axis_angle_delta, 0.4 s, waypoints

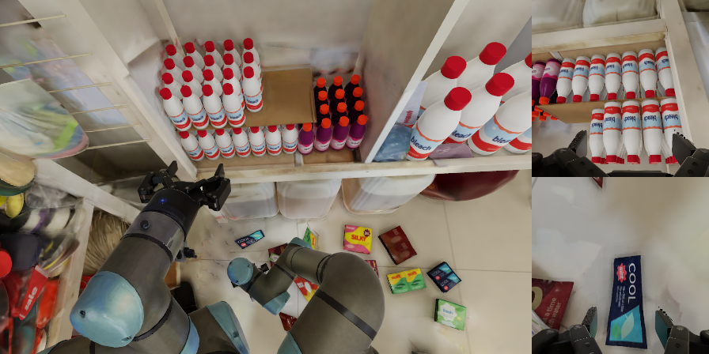R 216 253 45, 0 -1 -100, -55 84 0, 62. L 375 307 731, 84 0 -54, -1 100 -1, 88. Camera 166 111 1253, 36 11 -93, 13 -99 -7

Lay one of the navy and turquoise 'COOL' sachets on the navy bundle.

right position: -0.1 0.1 -3.0; rotation: 0.02 -0.01 1.00 0.6; gripper: 6.3
